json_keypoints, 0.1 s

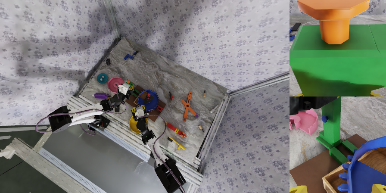R 235 52 120, 65 69 -33, 73 -69 0, 49. L 341 187 153, 96 1 -28, 1 -100 0, 32. Camera 168 -44 942, 20 11 -97, 50 -87 0
{"right": {"points": [157.2, -30.6, 159.8, 209.9, 75.5, 120.4, 260.2, 27.8, 120.2]}, "left": {"points": [225.4, 185.9, 186.4, 341.0, 161.0, 153.4, 340.5, 212.9, 153.1]}}

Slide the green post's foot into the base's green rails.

{"right": {"points": [157.2, -30.6, 159.8, 209.8, 75.5, 120.3, 260.3, 27.7, 120.2]}, "left": {"points": [224.4, 178.8, 187.1, 339.8, 169.8, 153.9, 339.7, 189.8, 153.9]}}
